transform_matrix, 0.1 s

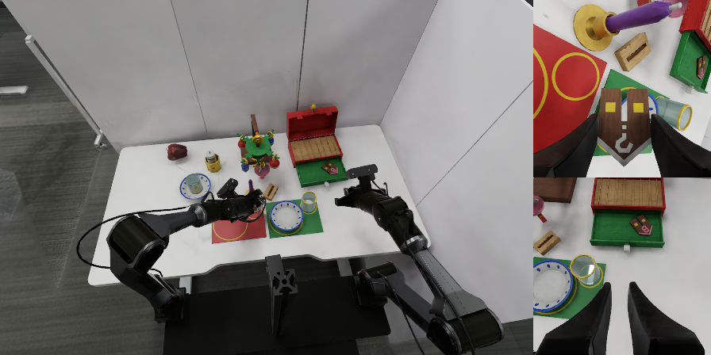R 241 -258 227, 69 12 -72, 17 -99 0, 16. L 280 28 104, 41 -49 -77, 36 -69 63, 45. Camera -181 10 975, 55 -2 -84, -7 -100 -1
right matrix: 0.707 0.169 0.687 0.241 0.118 -0.986 0.120 -0.258 0.697 -0.004 -0.717 0.227; gripper: 0.016
left matrix: 0.839 0.359 0.409 0.280 0.534 -0.689 -0.490 0.028 0.106 0.630 -0.770 0.104; gripper: 0.045

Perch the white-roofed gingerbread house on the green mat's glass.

left matrix: 0.701 0.670 0.245 0.271 0.661 -0.481 -0.577 -0.030 -0.269 0.566 -0.780 0.121; gripper: 0.000
